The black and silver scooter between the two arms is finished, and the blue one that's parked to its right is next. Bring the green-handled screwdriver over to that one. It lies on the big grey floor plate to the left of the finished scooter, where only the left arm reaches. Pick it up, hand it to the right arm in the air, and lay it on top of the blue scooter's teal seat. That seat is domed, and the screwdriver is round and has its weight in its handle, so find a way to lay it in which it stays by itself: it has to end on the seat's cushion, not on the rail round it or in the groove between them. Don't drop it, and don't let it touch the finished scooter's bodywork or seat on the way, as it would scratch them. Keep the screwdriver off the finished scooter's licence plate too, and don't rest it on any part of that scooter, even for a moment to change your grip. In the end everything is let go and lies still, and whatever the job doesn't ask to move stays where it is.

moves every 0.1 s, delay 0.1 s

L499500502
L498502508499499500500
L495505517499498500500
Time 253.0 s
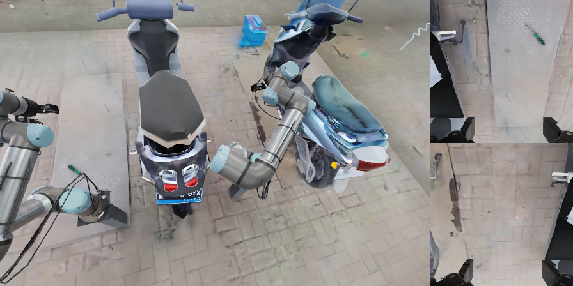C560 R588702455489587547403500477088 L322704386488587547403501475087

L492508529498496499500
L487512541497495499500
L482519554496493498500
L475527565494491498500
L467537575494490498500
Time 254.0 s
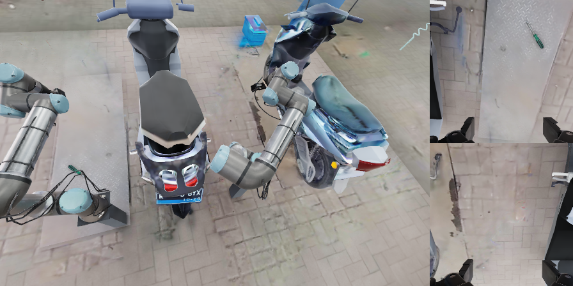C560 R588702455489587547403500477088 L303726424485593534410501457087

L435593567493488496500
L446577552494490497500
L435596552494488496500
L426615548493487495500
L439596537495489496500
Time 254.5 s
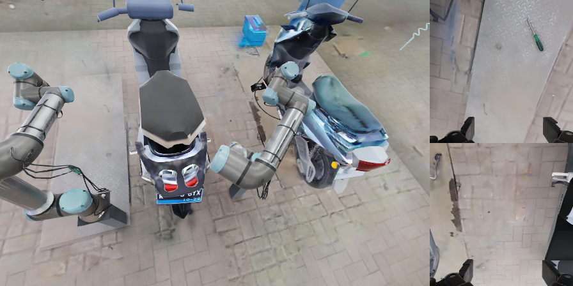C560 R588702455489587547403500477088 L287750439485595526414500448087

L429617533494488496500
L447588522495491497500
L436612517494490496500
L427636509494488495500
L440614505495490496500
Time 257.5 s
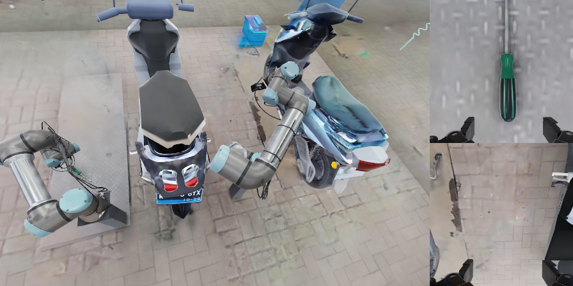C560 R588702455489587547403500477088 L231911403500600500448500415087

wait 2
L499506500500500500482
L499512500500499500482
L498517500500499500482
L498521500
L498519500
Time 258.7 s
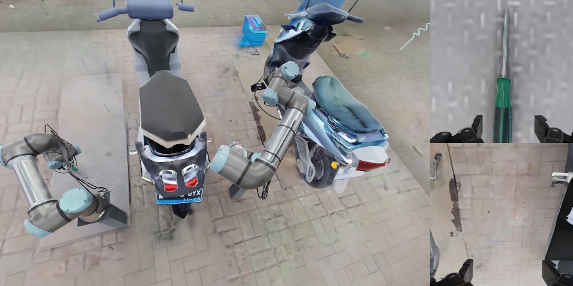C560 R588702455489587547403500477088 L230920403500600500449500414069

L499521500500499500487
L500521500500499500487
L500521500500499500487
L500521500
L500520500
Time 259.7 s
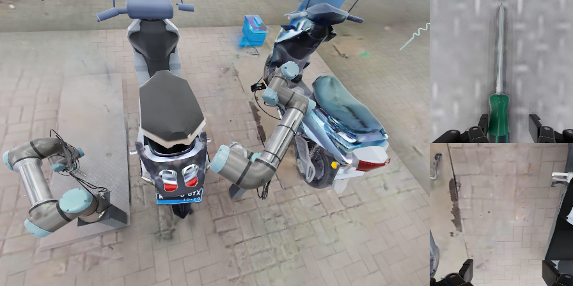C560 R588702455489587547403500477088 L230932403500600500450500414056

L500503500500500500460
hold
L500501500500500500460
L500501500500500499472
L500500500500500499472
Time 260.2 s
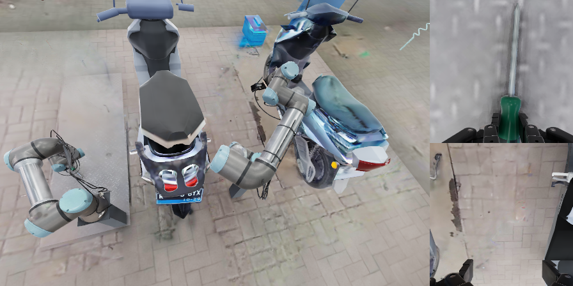C560 R588702455489587547403500477088 L230932403500600500450500414028

L500500500500500499472
hold
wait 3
L501494500
L501488500
L501482500
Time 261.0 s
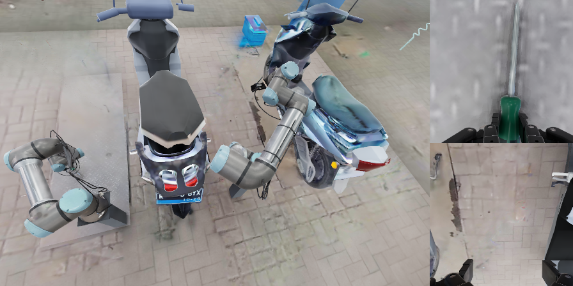C560 R588702455489587547403500477088 L230932402501600499450500414028

L500476501
L499474502
L499479502
L499485502
L499490502
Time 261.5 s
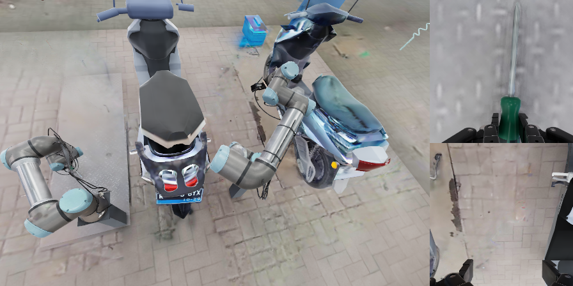C560 R588702455489587547403500477088 L230927402501600499450500414028

L499494502
L499496502
L499498502
hold
hold
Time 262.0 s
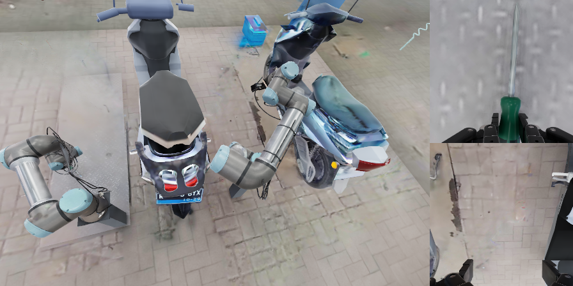C560 R588702455489587547403500477088 L230925403501600500450500414028

hold
hold
L500507500
L500514499
L501520498
L502524498
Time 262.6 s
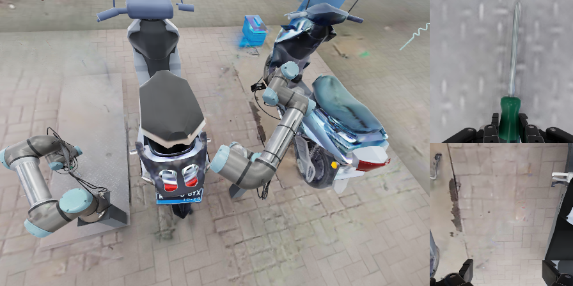C560 R588702455489587547403500477088 L230926403500600500450500414028

L502522498
L502520498
L502514498500500500538
L501510497500500500538
L501506497500500500538
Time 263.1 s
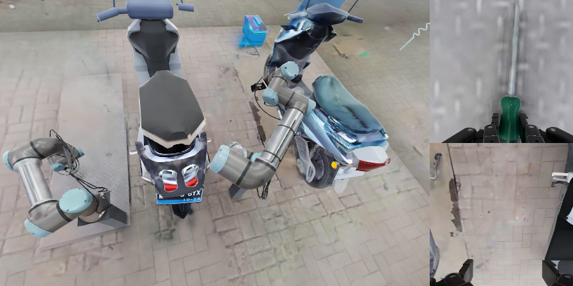C560 R588702455489587547403500477088 L230931403500600500450500414032

L501504498500500500538
L501503498499500500529
L501503497499500500514
L501503497
L502503497
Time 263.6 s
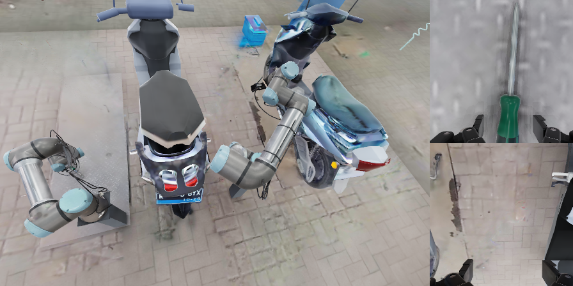C560 R588702455489587547403500477088 L230932403500600500450500414066

L502502497
L502502497
L502502498
L502502498
L502502498
L497500501
L491498504500501500500
L486496507
L483495509500502500500
L482494509
L483494509500503500500
L485495508
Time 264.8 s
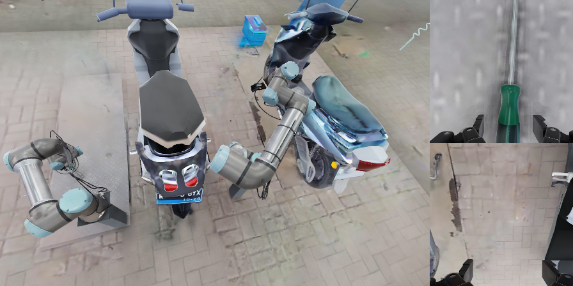C560 R588702455489587547403500477088 L226931406500600500448500414066

L486495507
L487496506
L488496506
L489497505500501500500
L490497505
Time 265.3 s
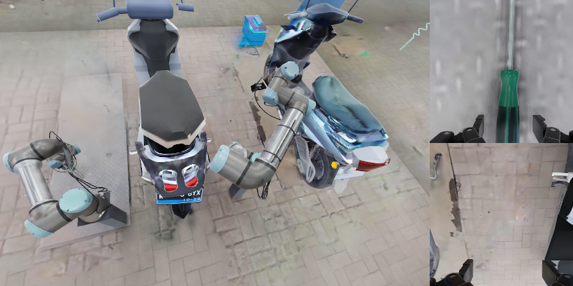C560 R588702455489587547403500477088 L221929409500600500447500415066

L491497504
L492498503500502500500
L492498503
L493498502
L494498502
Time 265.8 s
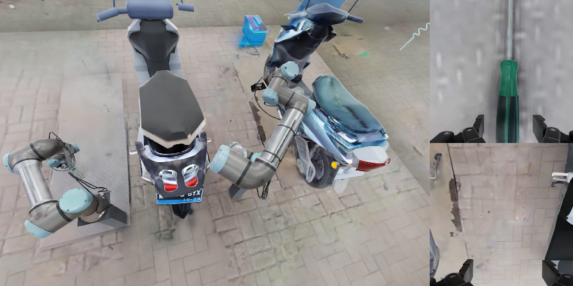C560 R588702455489587547403500477088 L219928410500600500446500416066

L494499502
L495499501
L495499501
L496499501
L496499501
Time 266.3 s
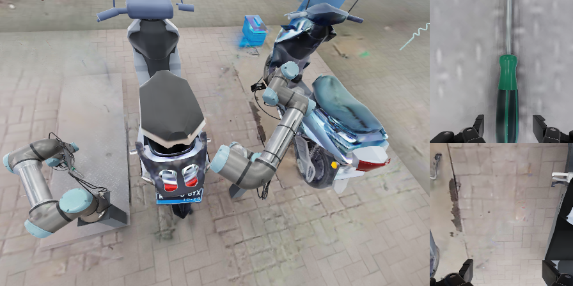C560 R588702455489587547403500477088 L218928411500600500445500416066

L496499501
L496499500
L496499500
L496500500500501499500
L496500500
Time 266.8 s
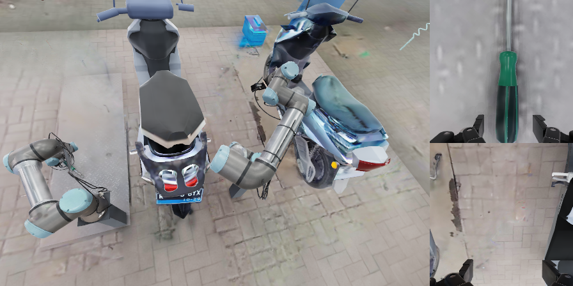C560 R588702455489587547403500477088 L217927412500600500445500416066

L496500501
L496499501
L497499501
hold
hold
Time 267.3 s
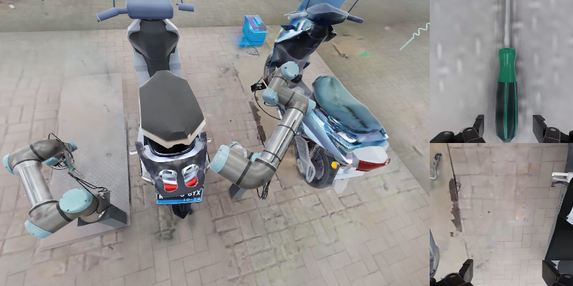C560 R588702455489587547403500477088 L216927412500600500445500417066

hold
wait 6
L500506501500501501490
L500510502500501501490
L500514503500501501490
L499515504
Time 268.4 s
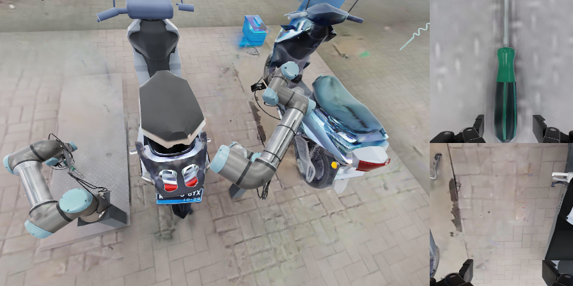C560 R588702455489587547403500477088 L216928412500600500444500417056

L500514504
L500513503
L500509502500500500460
L500506502500500500460
L500503501500500500460
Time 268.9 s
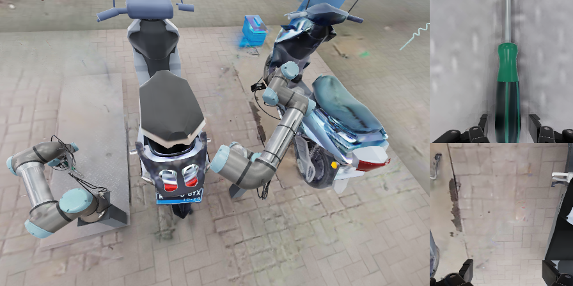C560 R588702455489587547403500477088 L215932413500600500444500417055

hold
L500500501500500500460
L500500501500500500466
L500500501500500500466
L500500501500500500466
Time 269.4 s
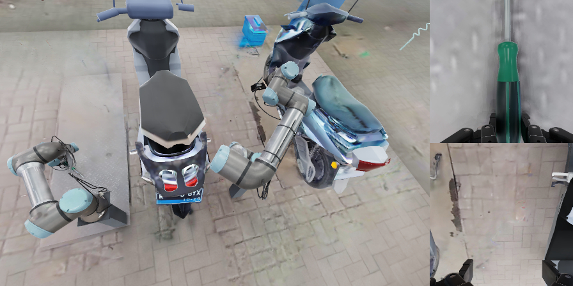C560 R588702455489587547403500477088 L215932413500600500444500417033

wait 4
L500494501
L500488501
L500482501
L500477501
L499473503
L499478502
L499484502
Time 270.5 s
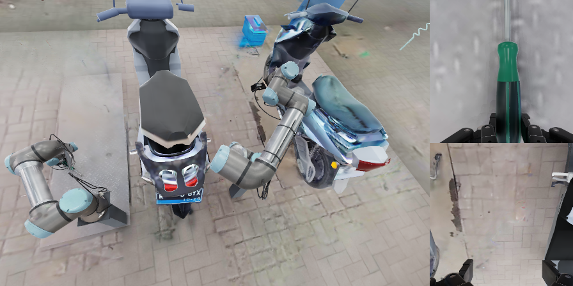C560 R588702455489587547403500477088 L216928412500600500444500417033

L499489503
L499493503
L499495503
L499496503
L499497503
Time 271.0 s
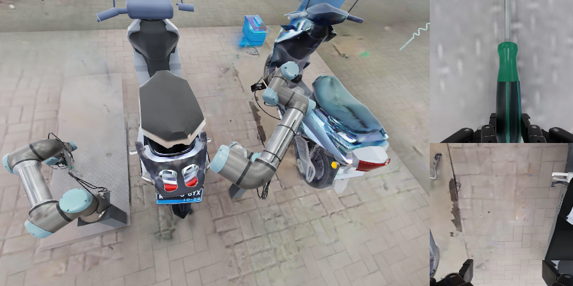C560 R588702455489587547403500477088 L216926412500600500444500417033

L499497502
L499498502
L499498501
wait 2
L500495505
L500483516501500500490
L501463533503500500490
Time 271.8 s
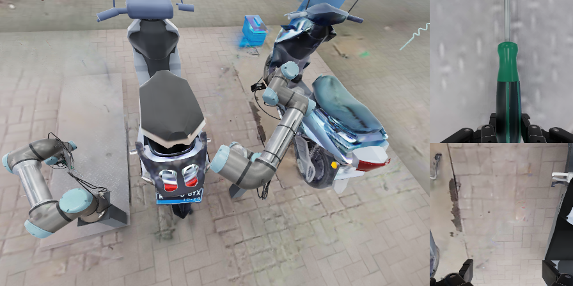C560 R588702455489587547403500477088 L215925413500600500444500417033

L504438554505501500490
L508410575507501499490
L508423564506501499490
L514401577507501499490
L524378590509501498490
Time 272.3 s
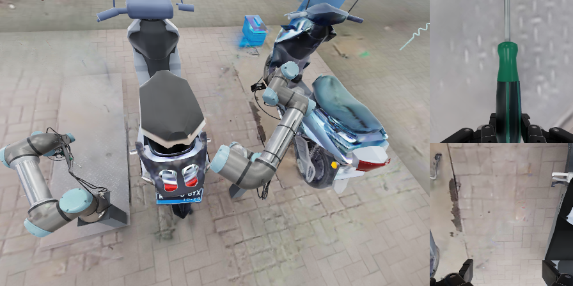C560 R588702455489587547403500477088 L217904431500600506443505418033

L522397574508500499490
L534370587510501498490
L528401564507500498490
L543370576509501497490
L535399557507501498490
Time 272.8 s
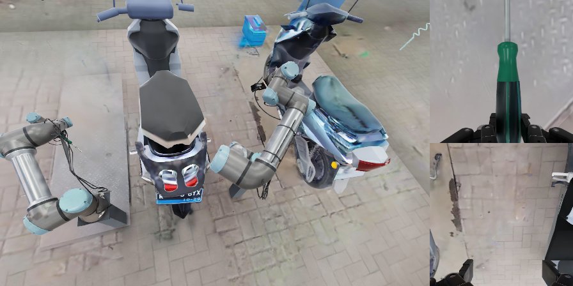C560 R588702455489587547403500477088 L224871455502599515443513419033

L553364569509501497490
L543393552507501497490
L564356560510502496490
L552388545508501497490
L575351550510502495490
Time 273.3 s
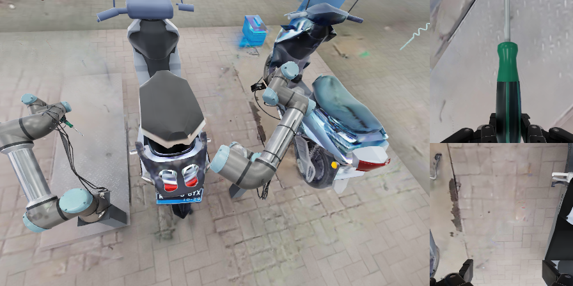C560 R588702455489587547403500477088 L239833473505597523443522421033

L560384536508502496490
L546413525505501497490
L567382526507502495490
L553408518506502496490
L584362518509503494490
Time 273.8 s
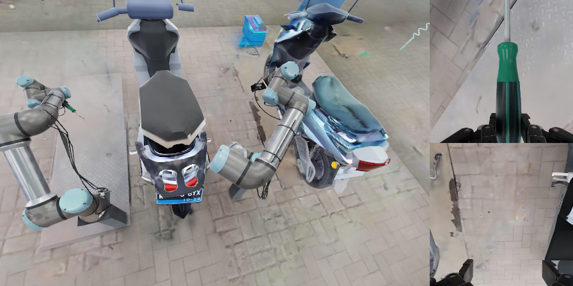C560 R588702455489587547403500477088 L256800483510595531442530424033

L568389512507502495490
L595354505509503493490
L575386501507503494490
L556416499505502496490
L576390489507503494490
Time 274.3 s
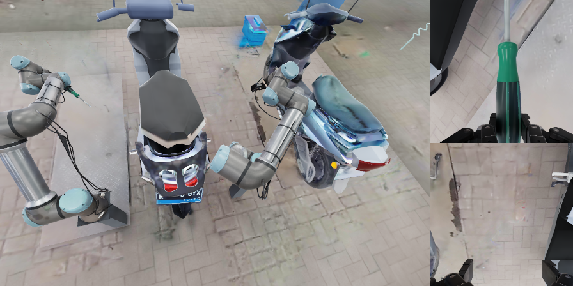C560 R588702455489587547403500477088 L279763487516591538442540429033

L560415489505502495490
L589377475507504492490
L571402478506503494490
L593376461507504491490
L572405467506503493490
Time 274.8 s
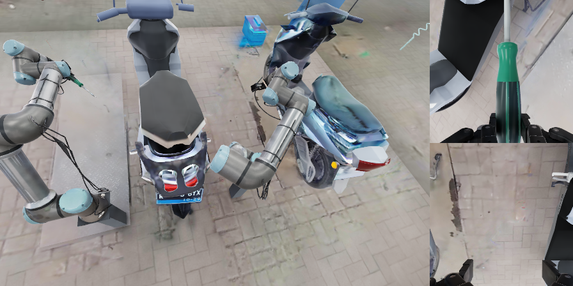C560 R588702455489587547403500477088 L300732482523587543443548433033

L590384449507505491490
L569412458505504493490
L584395440506505491490
L563421452504504493490
L575408434505505492490
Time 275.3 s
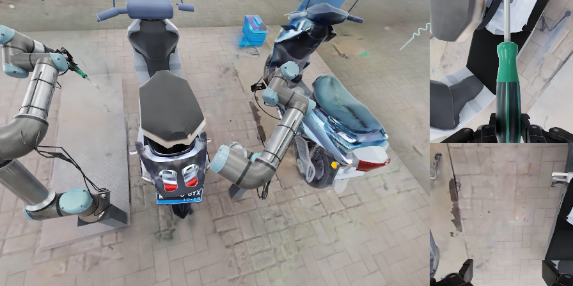C560 R588702455489587547403500477088 L324701468532582548445557439033

L556432448503504494490
L565421432504505492490
L569417419504505491490
L556434433503504492490
L557433425504505492490
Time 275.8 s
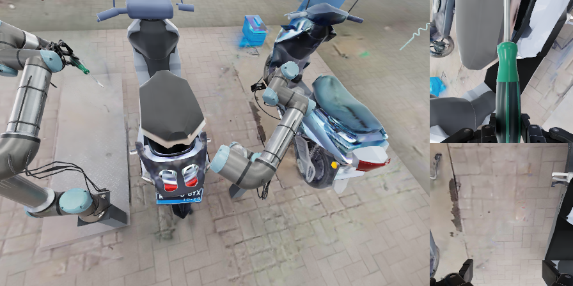C560 R588702455489587547403500477088 L344677449540577549447564445033

L552439424503505492490
L548444424503505492490
L541452431502505493490
L531465447502503495490
L520478465501502497490
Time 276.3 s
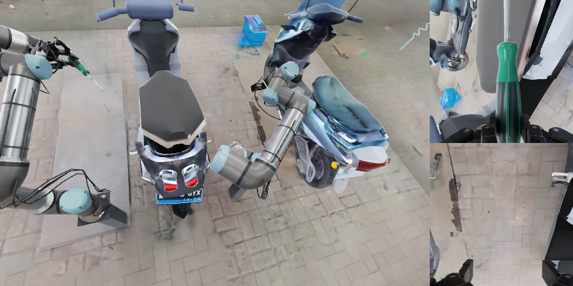C560 R588702455489587547403500477088 L358660428549572550449570449033

L511488480
L506494490
L503498495
L502499498
hold
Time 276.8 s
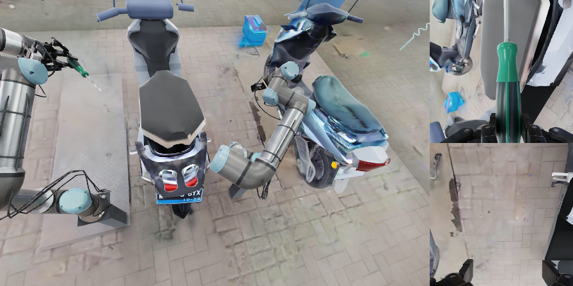C560 R588702455489587547403500477088 L361657423550571550450571450033

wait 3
L505500507501501500490
L522498525502502499490
L550495550505504499490
L587492578508506497490
L579493568508506497490
L614492582510507495490
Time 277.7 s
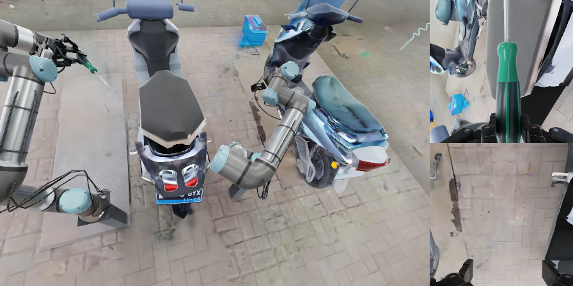C560 R588702455489587547403500477088 L374656435553568551449573455033

L590494560508506496490
L630494569510507493490
L603496551507506494490
L647496555509508491490
L617498540507506493490
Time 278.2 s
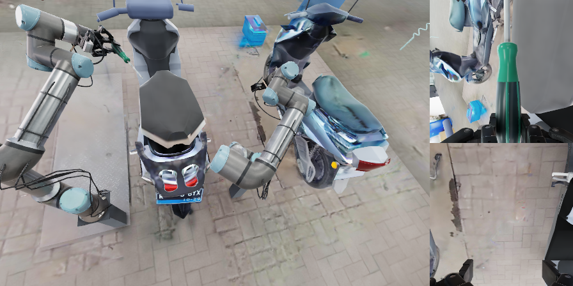C560 R588702455489587547403500477088 L406654455560560553450580465033

L659499537508508489490
L625500525506506491490
L661502516507508487490
L625503509505506490490
L652505498505508486490
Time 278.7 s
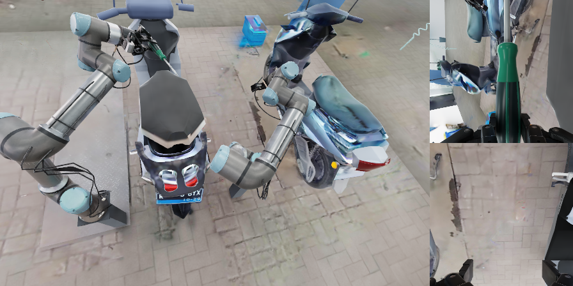C560 R588702455489587547403500477088 L449654464570550552457587475033

L615505495504506489490
L631506485504507487490
L628507478503507487490
L600506480502506490490
L581505481501505492490
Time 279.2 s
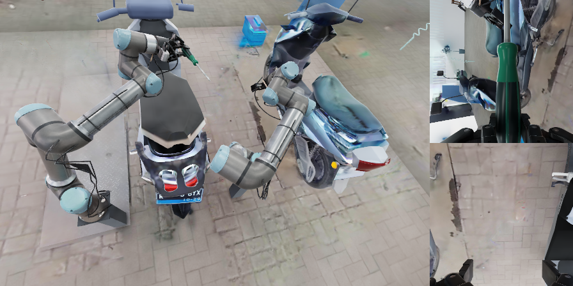C560 R588702455489587547403500477088 L487655461579538548467592481033

L551504487501503495490
L530503492501502497490
L516502496
L508501499
L504501500
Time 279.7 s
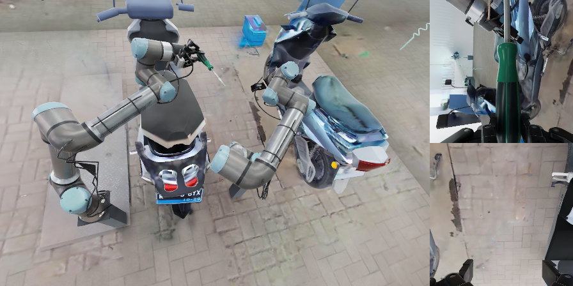C560 R588702455489587547403500477088 L499656458582534546470594483033

L502500501
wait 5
R492494502500499502500
R469478506500496509500
R434454510499491518500
R396427511497487528500
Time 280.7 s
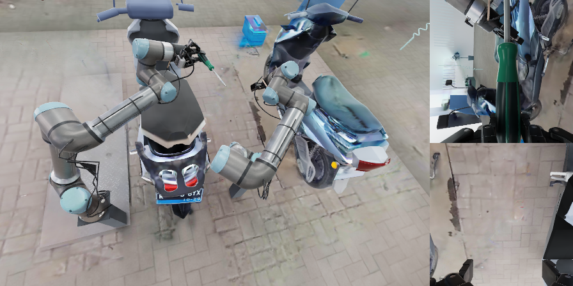C560 R581697456482586547404494474088 L500656458582534546470594483033

R408436508497488525500
R384418501494486531500
R412438497494489523500
R391421488490487529500
R416439488492490522500
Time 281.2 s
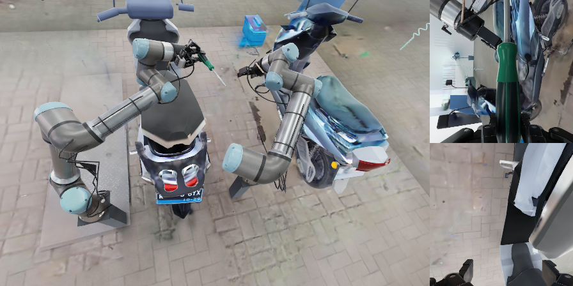C560 R550676457453579538413466463088 L500656458582534547470594483033

R398424478488487526500
R391417468485486528500
R412432472487488522500
R416434468486489521500
R435448472488491516500
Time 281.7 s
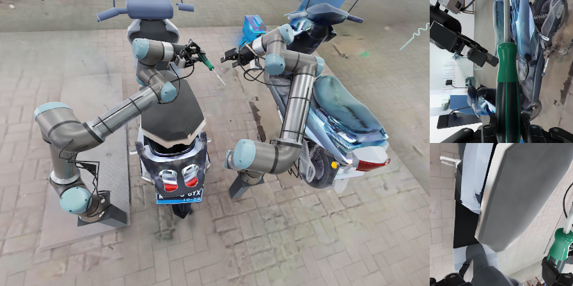C560 R524656450432570522429443460088 L500656458582534547470594483033

R455463479491494512500
R471477486494496507500
R485487492497498504500
R492494496
R496497498
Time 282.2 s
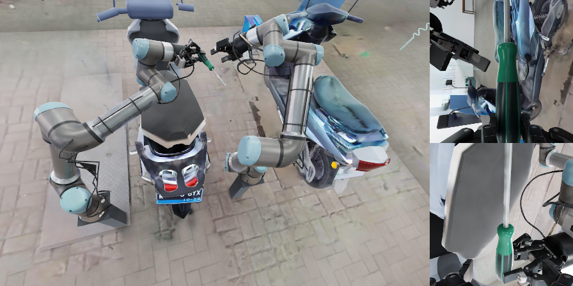C560 R513647445424564514437433461088 L500656458582534547470594483033

R498499499
hold
hold
hold
R496504502500500500482
R493508503499499500482
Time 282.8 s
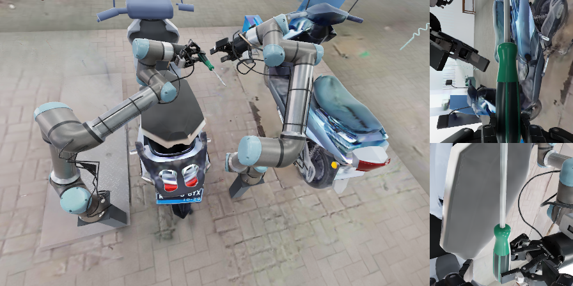C560 R513647445424564514437433461088 L500656458582534547470594483033

R490512504499499500482
R489514504
R489515505499500500495
R490514504
R492511503
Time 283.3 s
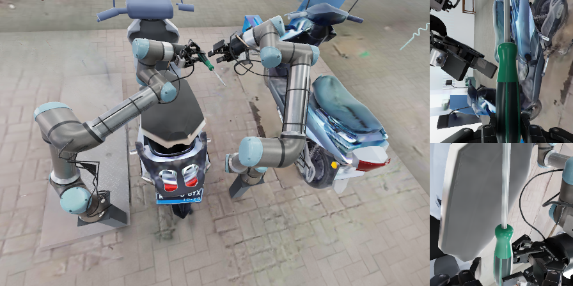C560 R510651446424564513437433461070 L500656458582534547470594483033

R492510502500500499483
R492508502500500499483
R492508501500500499483
R492508502
R493508502500500500495
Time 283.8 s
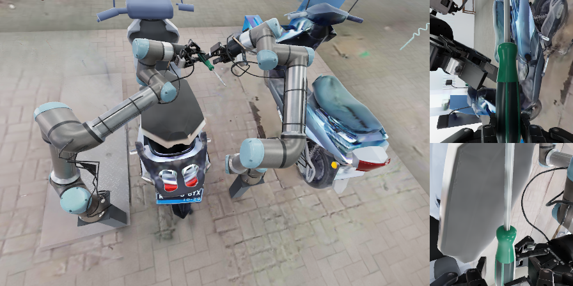C560 R508653446424564513437433461052 L500656458582534547470594483033

R493507502
R494506501
R494506501
R495505501
R495505501
